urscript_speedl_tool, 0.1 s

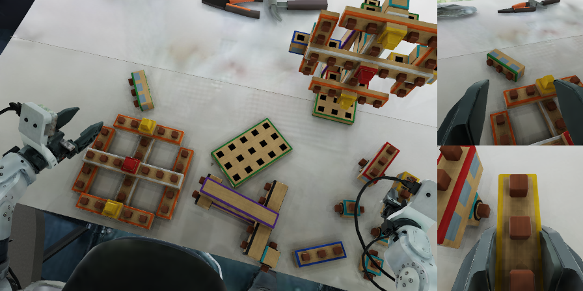R 365 637 150, 39 62 68, 84 7 -53, 31. L -250 543 278, 51 31 80, 85 -1 -53, 56. Camera 687, 0 92 38, 100 0 0

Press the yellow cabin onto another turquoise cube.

speedl(in_tool([0.006, -0.099, -0.114, 0.56, 0.26, -0.09]), a=5) # right
rq_move(255) # right
speedl(in_tool([0.000, 0.000, 0.000, 0.00, 0.00, 0.00]), a=5) # left
rq_move(83) # left
